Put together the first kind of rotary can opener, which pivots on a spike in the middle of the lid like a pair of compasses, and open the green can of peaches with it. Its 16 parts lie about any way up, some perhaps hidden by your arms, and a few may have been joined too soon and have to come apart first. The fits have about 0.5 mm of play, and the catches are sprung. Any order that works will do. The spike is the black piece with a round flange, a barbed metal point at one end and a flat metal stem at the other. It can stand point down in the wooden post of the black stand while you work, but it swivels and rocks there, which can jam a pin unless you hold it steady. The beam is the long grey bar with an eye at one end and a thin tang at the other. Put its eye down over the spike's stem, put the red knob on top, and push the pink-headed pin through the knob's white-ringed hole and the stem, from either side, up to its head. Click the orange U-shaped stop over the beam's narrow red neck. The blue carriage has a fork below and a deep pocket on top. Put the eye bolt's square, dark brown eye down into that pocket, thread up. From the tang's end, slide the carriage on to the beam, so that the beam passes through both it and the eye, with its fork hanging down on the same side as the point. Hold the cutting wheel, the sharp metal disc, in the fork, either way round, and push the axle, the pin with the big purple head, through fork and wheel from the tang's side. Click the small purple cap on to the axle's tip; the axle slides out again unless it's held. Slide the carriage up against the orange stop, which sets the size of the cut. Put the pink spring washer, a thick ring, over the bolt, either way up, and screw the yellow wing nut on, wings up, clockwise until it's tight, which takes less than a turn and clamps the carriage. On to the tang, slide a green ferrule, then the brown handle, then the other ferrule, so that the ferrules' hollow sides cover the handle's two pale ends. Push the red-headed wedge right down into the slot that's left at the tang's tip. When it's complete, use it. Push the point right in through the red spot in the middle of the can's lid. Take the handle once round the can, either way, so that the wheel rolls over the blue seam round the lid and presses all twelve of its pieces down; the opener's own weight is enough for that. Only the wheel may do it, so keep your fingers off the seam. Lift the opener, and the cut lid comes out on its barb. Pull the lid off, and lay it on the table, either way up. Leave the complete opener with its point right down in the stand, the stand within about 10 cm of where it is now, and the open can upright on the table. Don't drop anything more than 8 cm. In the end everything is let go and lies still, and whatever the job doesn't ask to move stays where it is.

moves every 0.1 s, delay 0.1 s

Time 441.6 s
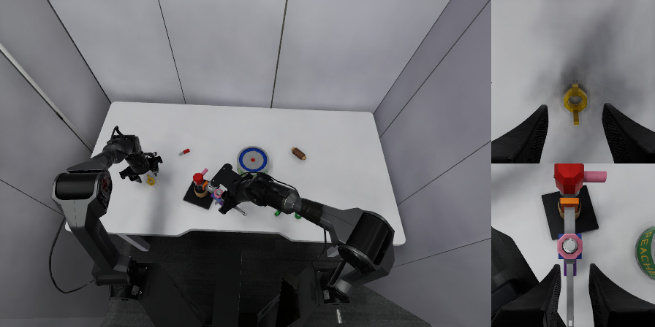C560 R488696333463587533564497577023 L418727363500600499589501546049

R503503495510499514500
R502503496508499513500
R502505495507499513500
R502504496506499511500
R500499498505500508500
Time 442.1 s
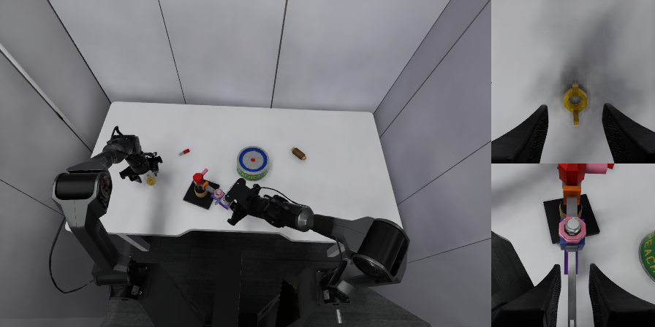C560 R491701330450576543563498577023 L418727363500600499589501546049

R499499500503500507500
R498500501502500507500
R498502501502500507500
R498504501501499506500
R499507502501499505500
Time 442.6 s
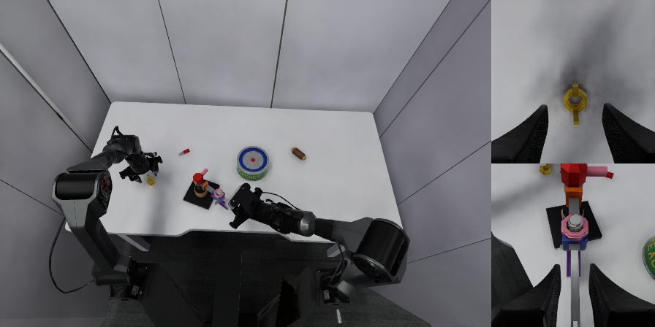C560 R491702329444570545563500577023 L418727363500600499589501546049

R499505502500500504500
R499503501
hold
hold
hold
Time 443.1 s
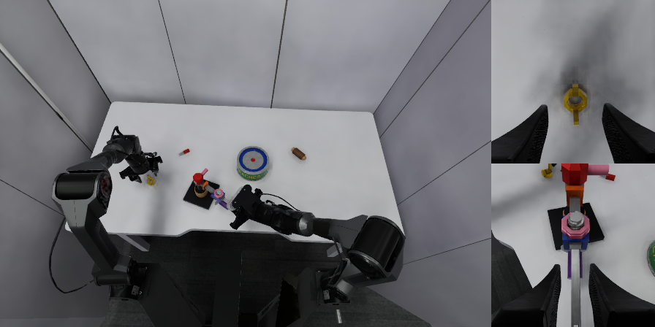C560 R491703329441567545563502578023 L418727363500600499589501546049

hold
hold
hold
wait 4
R496503503
R492505506
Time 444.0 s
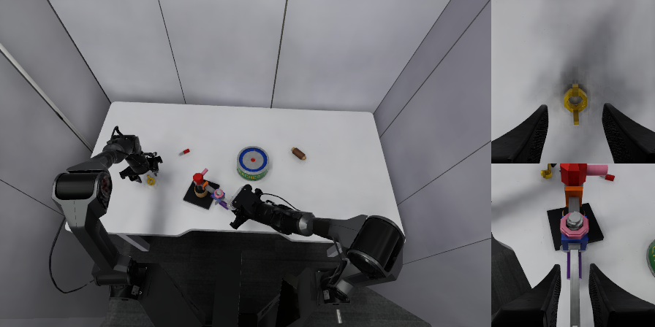C560 R491704330441567545563503578023 L418727363500600499589501546049

R488507509500501499500
R484504511
R483501511501500500494
R483499509501499500494
R484496508
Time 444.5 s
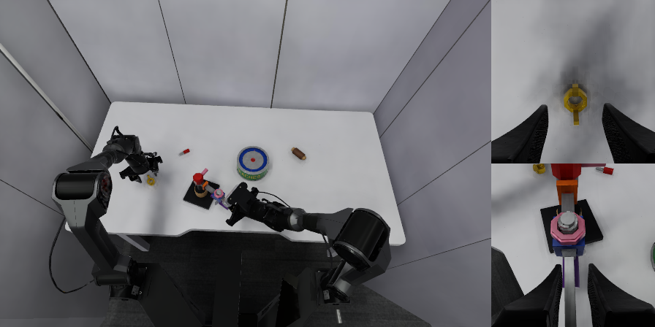C560 R488708333443569546565503576020 L418727363500600499589501546049

R485496507
R488495505
R488494504
R487491505
R486490505
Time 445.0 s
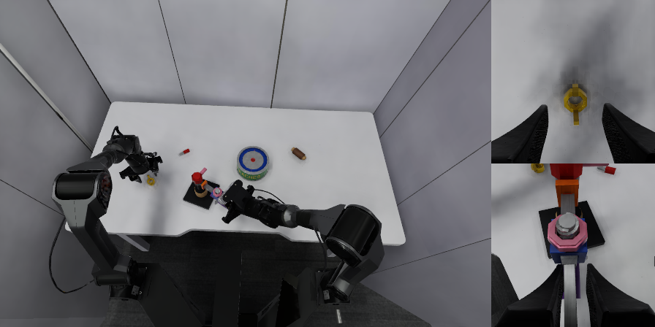C560 R485709335444570545565503576018 L418727363500600499589501546049

R485489506502499503500
R484488507502499503500
R484488507502499503500
R486487505502499503500
R488486504503498503500
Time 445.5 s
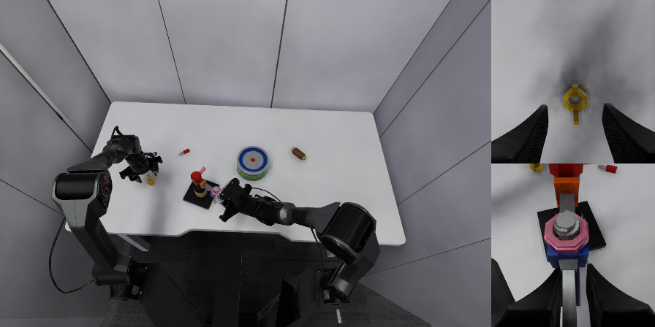C560 R483710337445571544565503576018 L418727363500600499589501546049

R489486504503498504500
R489486504503499504500
R489486504503499504500
R489486504503499504500
R489486504503499504500
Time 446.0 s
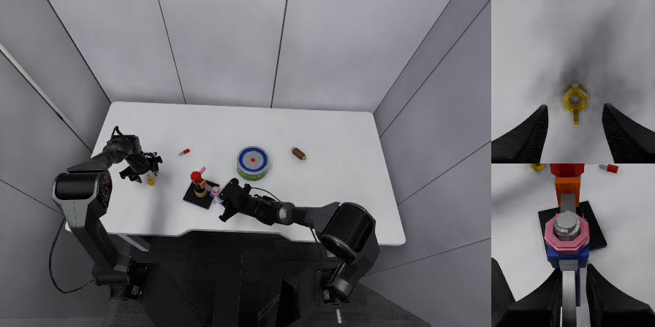C560 R483710337445571544565503576018 L418727363500600499589501546049

R489486504503499504500
R489486504503499504500
R489486504503499504500
R489486504503499504500
R490487504503499504500
R491488503503499504500
R493488503503499503500
R493488502502499503500
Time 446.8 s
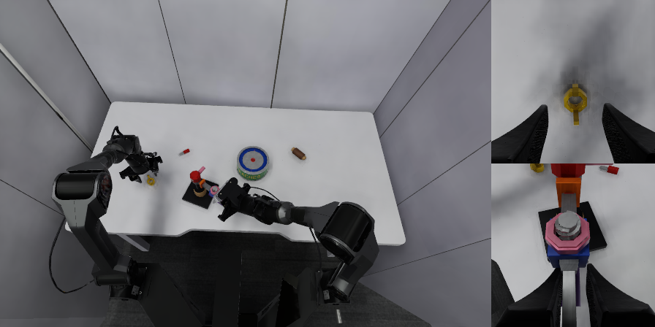C560 R482710337445571544565502576018 L418727363500600499589501546049

R493489502502499504500
R493489503502500504500
R493489503503499504500
R494489503503499504500
R494489502503499504500
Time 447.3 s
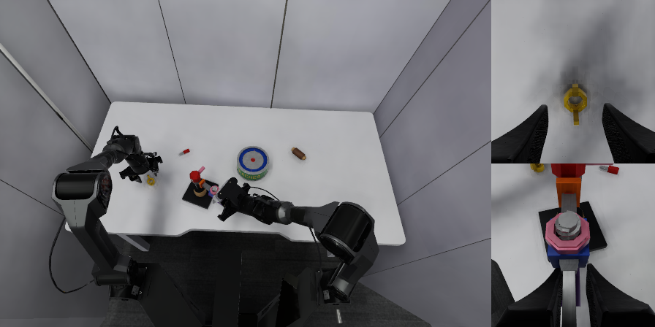C560 R482710337445572544564502576018 L418727363500600499589501546049

R494489502502500504500
R494489503502499504500
R493489502503499504500
R494489503503500504500
R494489503503499503500
R494489503502499504500
R494489503502500504500
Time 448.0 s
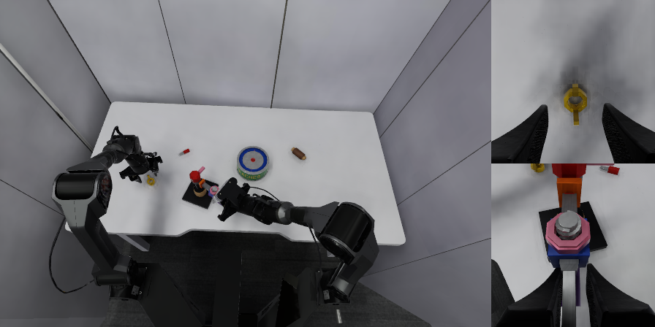C560 R482710337445571544564502577018 L418727363500600499589501546049

R494489503502500504500
R494489503503499503500
R494489504503500504500
R494489503503500504500
R497489501502500504500
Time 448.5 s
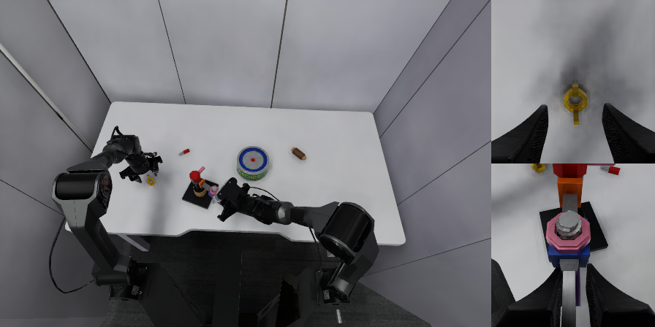C560 R482710337445571544564502577018 L418727363500600499589501546049

R499489499502500504500
R502488497502500504500
R504488495502500504500
R503490496501500504500
R504492495
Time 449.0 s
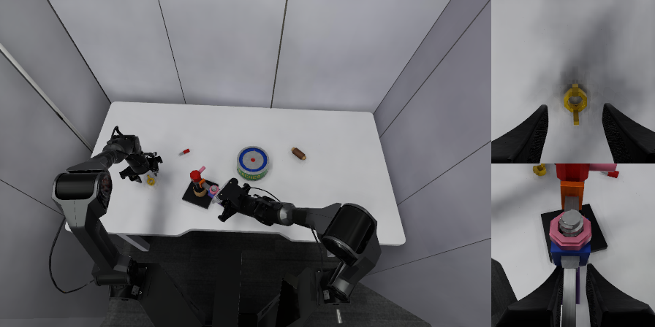C560 R482708336444570544564503577018 L418727363500600499589501546049

R506494494
R506495494
R507497493
R509499492500501500500
R508499492
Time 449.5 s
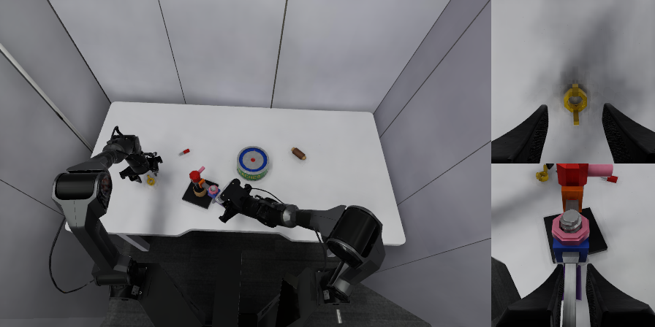C560 R483706335442568545564504577018 L418727363500600499589501546049

R507500494
R507504495
R508507494498500497500
R508508494498500497500
R508509494498500497500
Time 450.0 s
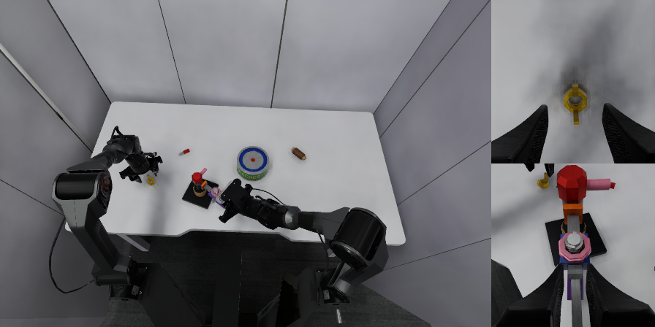C560 R482704335441566547565504576018 L418727363500600499589501546049

R508509494498499497500
R508509494498499497500
R508509495498500497500
R508509495498500497500
R509509495498500497500
R509509495498500497500
R509509495498500497500
R508509495498500497500
R508509494498500497500
R508509494498500496500
R509509495498500497500
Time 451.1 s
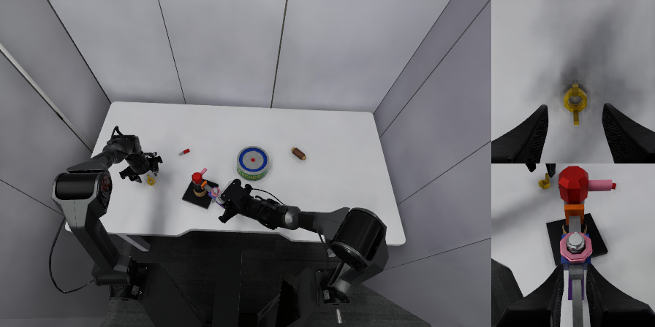C560 R482704334441566546565505576018 L418727363500600499589501545049

R509509495498500497500
R509509495498500497500
R509509495498500496500
R509509494498500496500
R509509495498500497500
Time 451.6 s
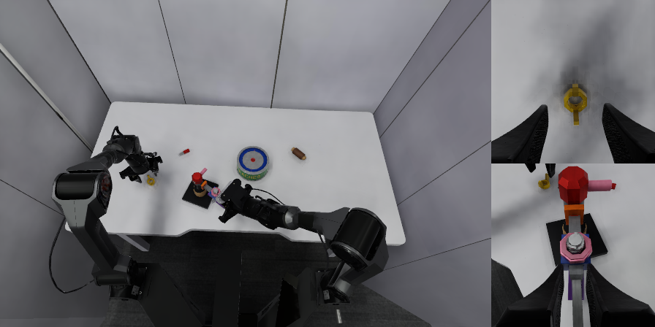C560 R482704334441566547565505576018 L418727363500600499589501545049

R509509495498500497500
R509509495498500497500
R508509494498500496500
R508509494498500496500
R509509495498500496500
R509509495498500497500
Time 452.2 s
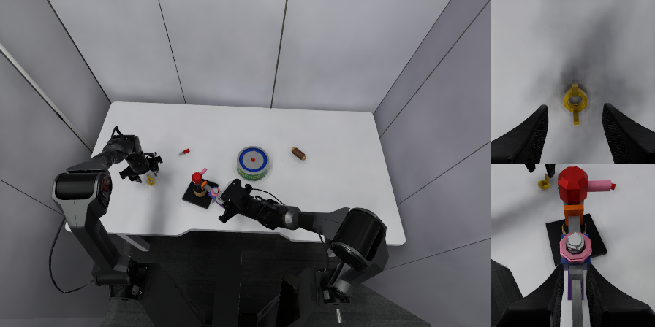C560 R482704335441566547565504576018 L418727363500600499589501545049

R509509495498500497500
R509509494498499496500
R508509494498499496500
R508510495498499496500
R507510496498500496500
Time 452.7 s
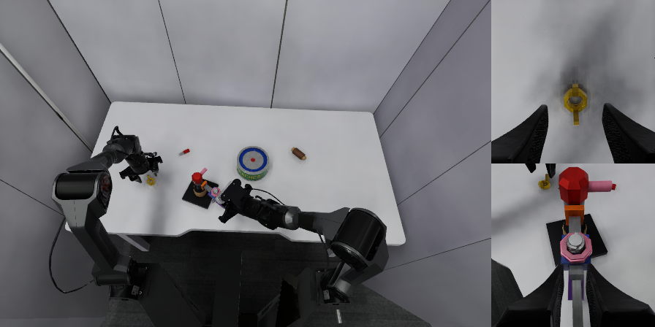C560 R482703334441566547565504576018 L418727363500600499589501545049

R506511496498500497500
R506511497498500497500
R505511498498500497500
R505511498497500496500
R504511499498500496500
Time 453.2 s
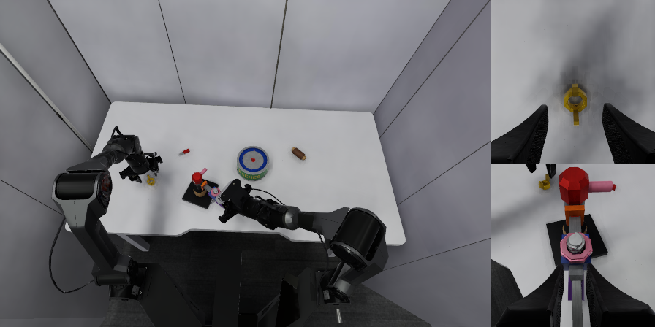C560 R482704335441565547565504576018 L418727363500600499589501545049

R504512499498500496500
R505512499498500496500
R505512499497500496500
R504512499498500496500
R505512499497500496500
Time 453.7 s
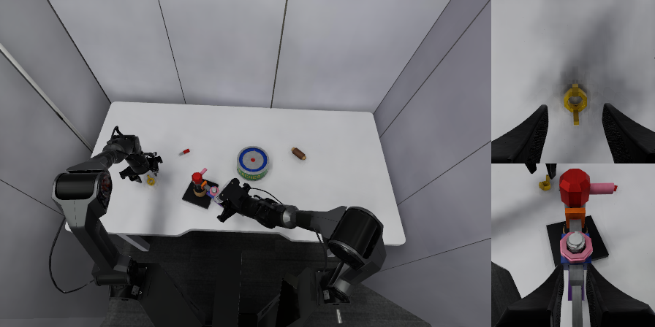C560 R481704335440565547565505576018 L418727363500600499589501545049

R506512499498500496500
R507511498498500496500
R507511498498500496500
R507511498498501496500
R507511498498501496500
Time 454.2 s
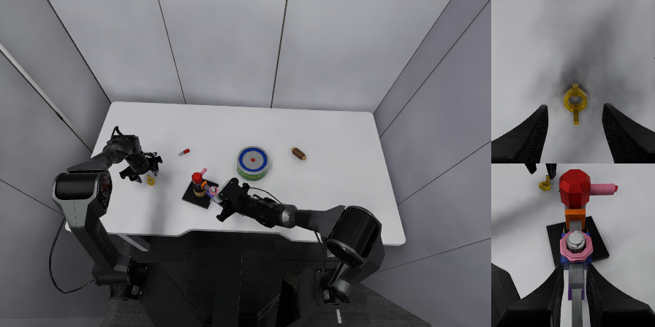C560 R480704336440565546564504576018 L418727363500600499589501545049

R507511497498500496500
R507511497497500496500
R507511497497500496500
R507511497497500496500
R508511497498500496500
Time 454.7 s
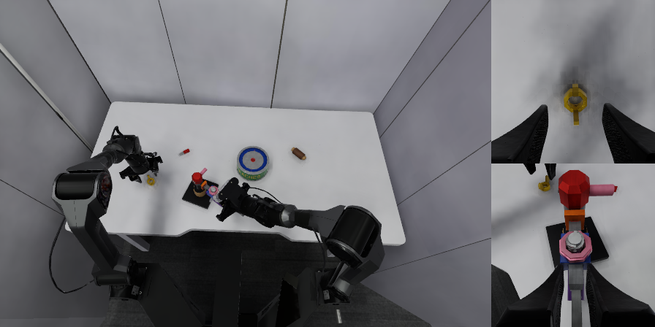C560 R480704336440565547565505576018 L418727363500600499589501545049

R508511497498500496500
R508512497498500496500
R508511497498500496500
R508511497498500496500
R508511497497500496500
R508511497497500496500
R508512497497501496500
R508512497498501496500
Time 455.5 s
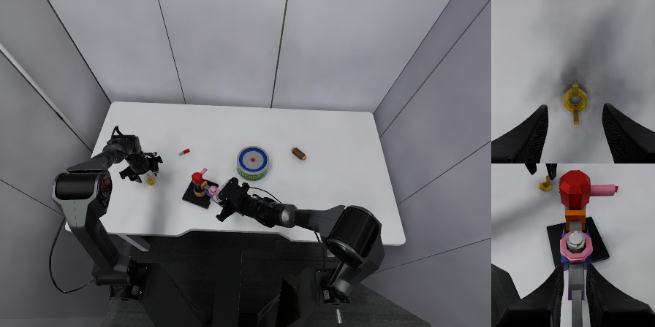C560 R480704336440565546564505576018 L418727363500600499589501545049

R508511497498500496500
R508511497498500496500
R507511496498500496500
R507511496498500496500
R508511496497500496500
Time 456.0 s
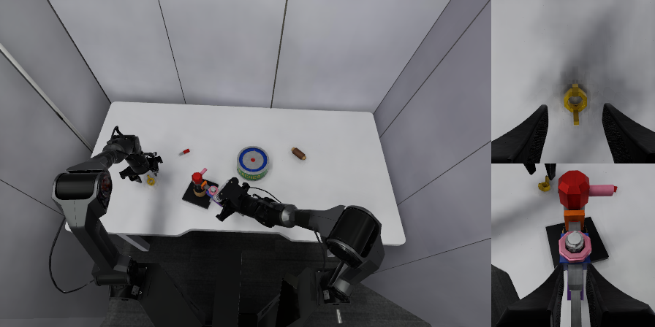C560 R480704336440565547565504576018 L418727363500600499589501545049

R508512497497500496500
R508512496497500496500
R508511497498500496500
R508511497498500496500
R508512497498500496500
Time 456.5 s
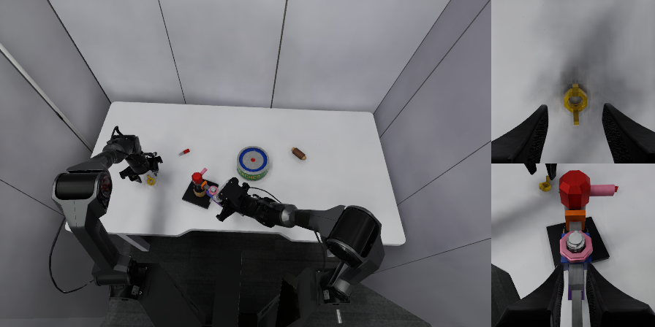C560 R480704336440565546564505576018 L418727363500600499589501545049

R508512497498501496500
R508511497498501496500
R505511498498500496500
R503512500497500496500
R501511501497500496500
R500511501497500496500
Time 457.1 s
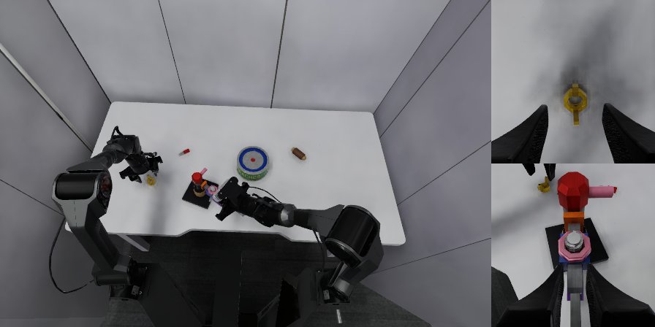C560 R479704337440565547565505576018 L418727363500600499589501545049

R501512501498500495500
R501513501498500495500
R501513501497500495500
R501513501497500495500
R504513499497500495500
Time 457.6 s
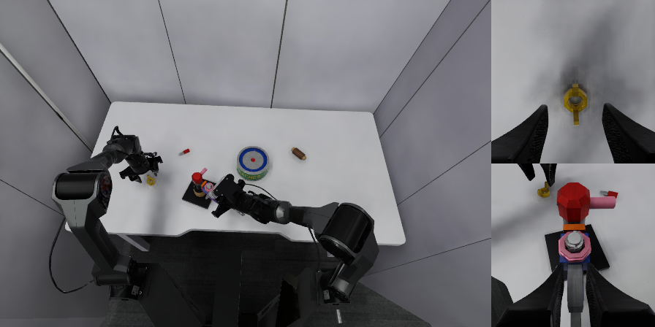C560 R476704339440565547565505576018 L418727363500600499589501545049

R506513497497500495500
R508513496497500495500
R508513496497500495500
R508513496497500495500
R508513496497500495500
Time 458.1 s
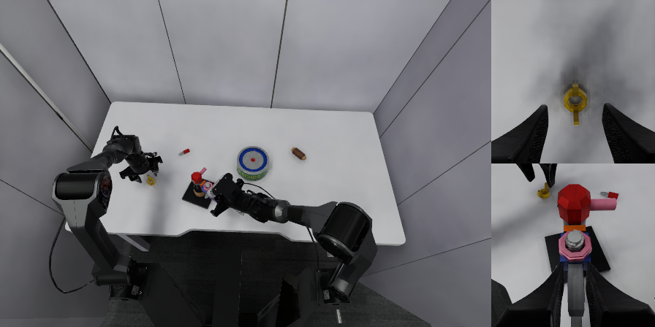C560 R476704339440565547565505576018 L418727363500600499589501545049

R508513496497500495500
R508513496497500495500
R508513496497500495500
R508513496497500495500
R508513496497500495500
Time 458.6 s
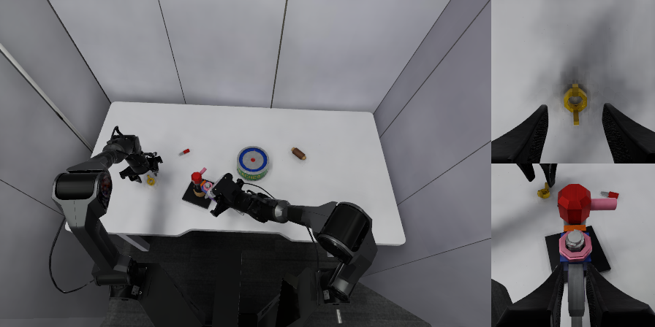C560 R476704339440565547565505576018 L418727363500600499589501545049

R508513496497500495500
R508513496498500495500
R508513497498500495500
R508513497497500495500
R508513496497500495500
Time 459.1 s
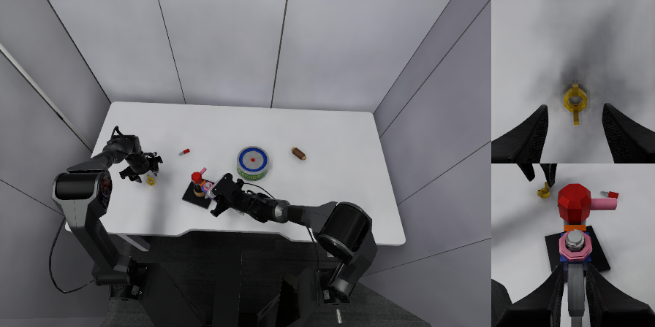C560 R476704339440565547564505576018 L418727363500600499589501545049

R508513496497500495500
R508513496497500495500
R508513497497500495500
R508513497498500495500
R508512497498500495500
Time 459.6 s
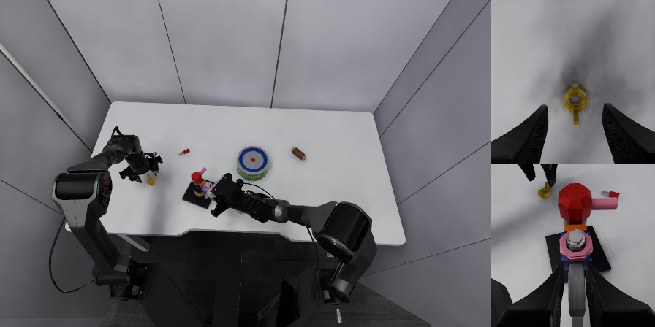C560 R475704339440565546564505576018 L418727363500600499589501545049

R508512497497501495500
R508512496497501496500
R508513496497500496500
R508512496498500495500
R508512496498500495500
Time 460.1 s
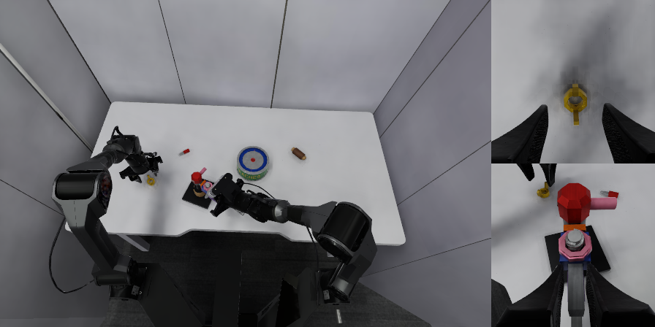C560 R476704339440565547565505576018 L418727363500600499589501545049

R508512496497500495500
R508512496497500496500
R508512496497500496500
R508512496497500496500
R508512496498500496500
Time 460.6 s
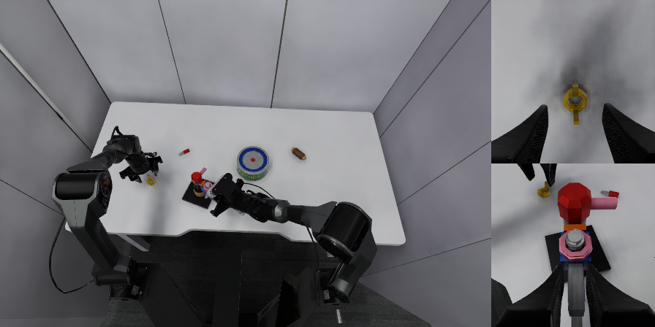C560 R476704339440565547564505576018 L418727363500600499589501545049

R508512496498500495500
R507512497498500495500 L501506499
R507512497498500496500 L502512498499500500500
R507512497497501496500 L502517498
R507512497497501496500 L502520498
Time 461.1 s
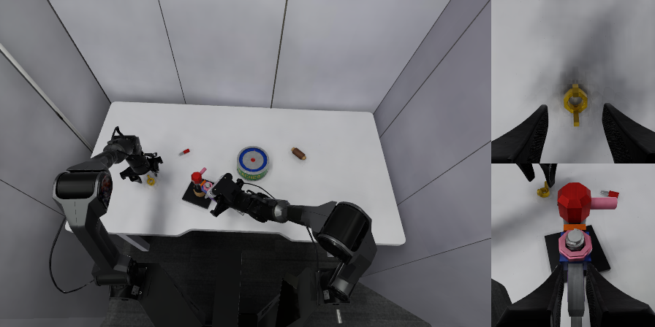C560 R476704339440565547564505576018 L418728363500600498589501545049

R510510495498500496508 L501520498
R513509493498500496508 L501520499
R517506490498500496505 L500514499
R519502488497500496500 L500508499
R519501488497500496500 L500504498
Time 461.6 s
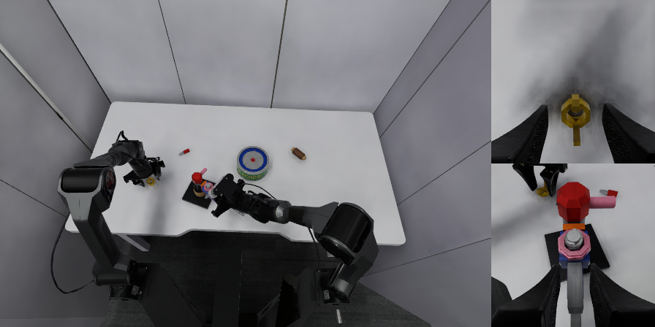C560 R476704339440565547565505576025 L419734363500600497589501545049

R517505490497500495500 L500503498
R517508490497500494500 L500503498
R517509490497500494500 L500503498
R518509490497500494500 L500503498
R518508490497500494500 L500503498
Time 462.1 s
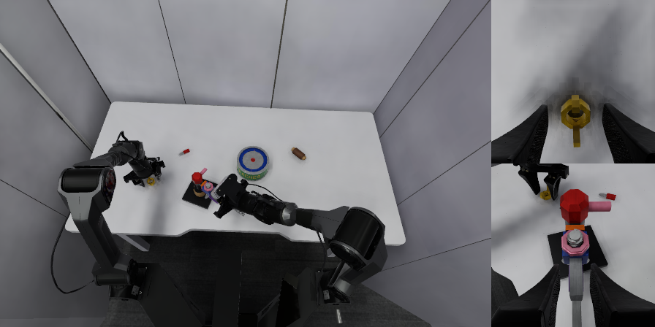C560 R479699337439564547565505576025 L419734363500600497589501545049

R517508490497500494500 L500503498
R516510492497500495500 L500503498
R514513493497500495500 L500502498
R513514494497501495500
R512513495497501495500
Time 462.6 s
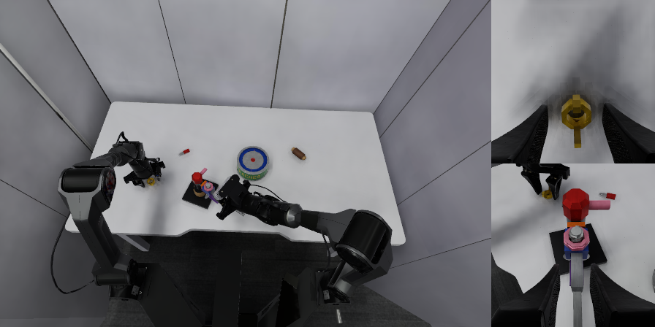C560 R481698335439565546564505577025 L419735362500600497589501545049

R511512495498501495500
R511512495497500495500
R511512495498500495500
R511512495497500495500
R511512495498500495500
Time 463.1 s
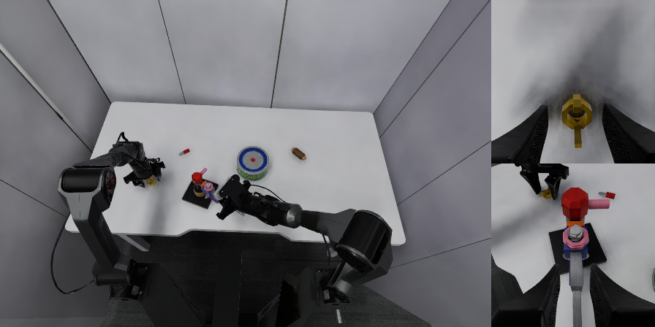C560 R481698335440565547564505576025 L419735362500600497589501545049

R511512495497501495500
R511512495497501495500
R511512495497500495500
R511512495497500495500
R511512495497500495500
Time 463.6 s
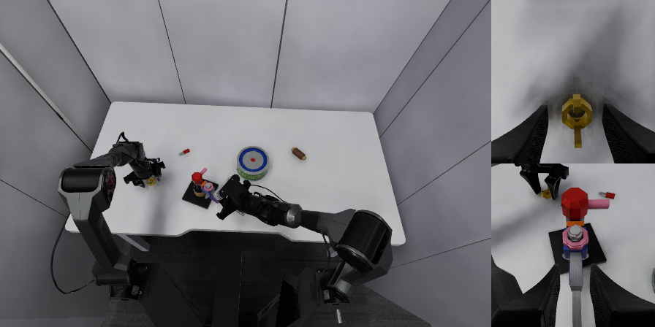C560 R481698335440565547564505576025 L419735362500600497589501545049

R511512496498501495500
R512512496498501495500
R512512496498501495500
R511512495497500495500
R511512494497500495500
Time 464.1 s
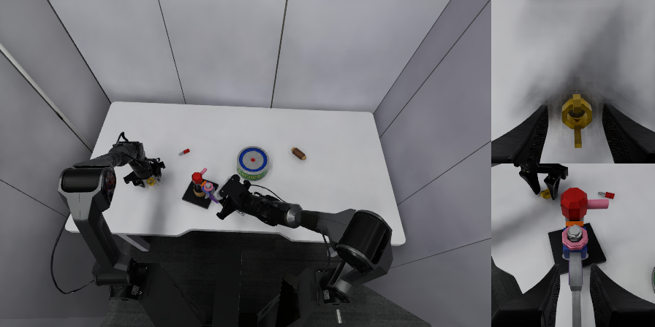C560 R481698335440565547565505576025 L419735362500600497589501545049

R511512494497500495500
R511512495498501495500
R511512495498500495500
R511512495498500495500
R511513495497500495500
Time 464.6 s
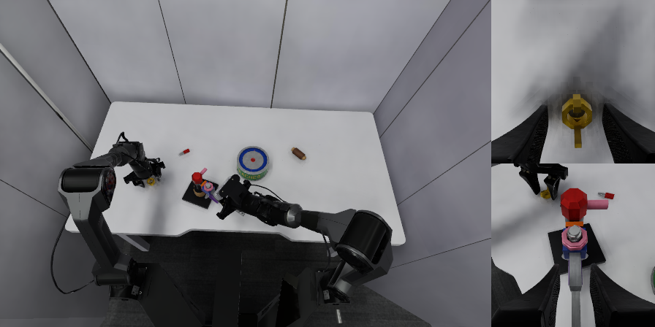C560 R481698336440565547565505576025 L419735362500600497589501545049

R511512495497500495500
R511512495497501495500 L500500500500500500460
R511512495497501495500 L500500500500500500460
R511512495498500495500 L500500501500500500465
R511512495497500495500 L500500501500500500474
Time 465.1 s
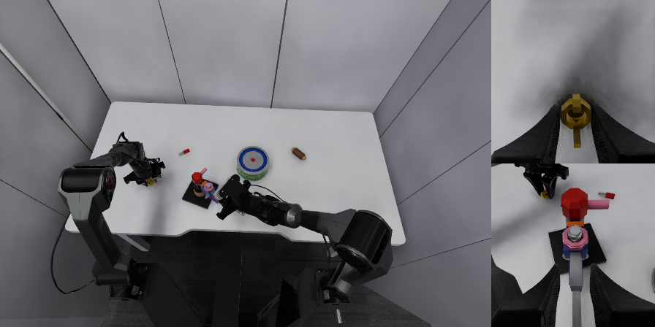C560 R481698335440565547565505576025 L419735362500600497589501545026

R511512495497500495500 L500500501500500500474
R511512495497500495500 L500500500500500500474
R511512496498501495500
R512512496498501495500
R511512496498501495500
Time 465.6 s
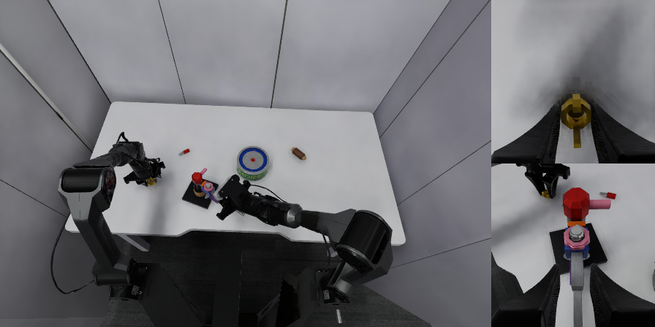C560 R481698335439565546564505577025 L419735362500600497589501545026

R511512495497501495500
R511512494497500495500
R511512495497500495500
R511513495497500495500
R511512494497500495500
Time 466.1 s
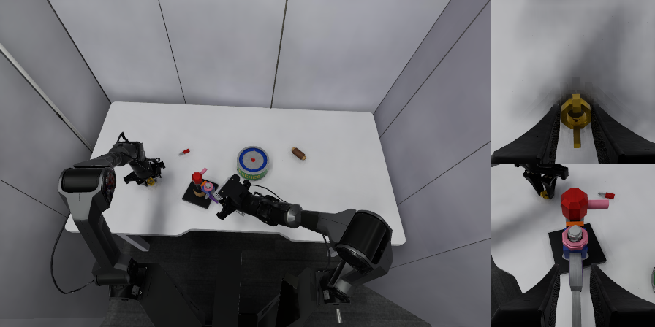C560 R481698335440565547565505576025 L419735362500600497589501545026

R511512495497500495500
R511513495498500495500
R511513496498501495500
R511512496498501495500
R511513495497501495500
